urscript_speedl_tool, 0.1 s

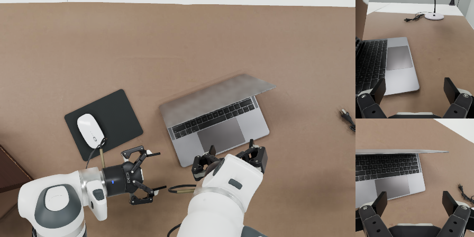R 134 620 4, 31 80 51, 89 -43 14, 87. L -30 769 -61, 91 37 17, 19 0 -98, 88. Camera 879, 1 99 11, 100 -1 0

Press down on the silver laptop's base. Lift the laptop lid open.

speedl(in_tool([-0.003, -0.003, -0.002, 0.00, 0.00, 0.00]), a=5) # right
rq_move(0) # right
speedl(in_tool([0.000, 0.000, 0.000, 0.00, 0.00, 0.00]), a=5) # left
rq_move(0) # left
